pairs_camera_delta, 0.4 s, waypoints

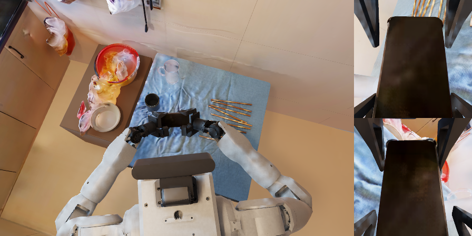R 23 10 1231, -77 -20 61, -7 -92 -39, 89. L -54 15 1239, 70 -31 64, 6 92 38, 81. Camera 1330, -1 -32 -95

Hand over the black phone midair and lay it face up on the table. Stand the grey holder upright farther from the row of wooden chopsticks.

R: position x=+53 y=+9 z=-16 rotation rx=-1.7 ry=+1.6 rz=+1.3 grip=+1 | L: position x=-25 y=+23 z=+6 rotation rx=-5.3 ry=+0.8 rz=-5.8 grip=-40
